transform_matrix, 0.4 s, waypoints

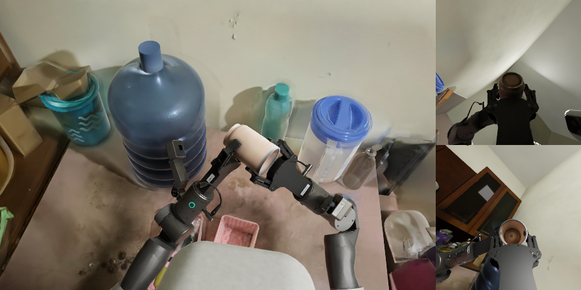R 374 -24 427, 3 73 68, 72 -48 49, 63. L 399 16 430, 45 -53 72, -63 39 68, 72. Camera -17 7 988, 58 9 -81, 16 -99 1
right matrix: -0.690 0.723 0.030 0.374 -0.476 -0.485 0.734 -0.024 0.545 0.492 0.679 0.427; gripper: 0.063
left matrix: 0.637 -0.626 0.450 0.399 0.755 0.390 -0.527 0.016 0.155 0.676 0.721 0.430; gripper: 0.072

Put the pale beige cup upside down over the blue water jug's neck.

right matrix: -0.690 0.723 0.031 0.374 -0.476 -0.486 0.733 -0.024 0.545 0.491 0.679 0.427; gripper: 0.052
left matrix: 0.633 -0.625 0.456 0.399 0.760 0.390 -0.520 0.016 0.147 0.676 0.722 0.431; gripper: 0.047
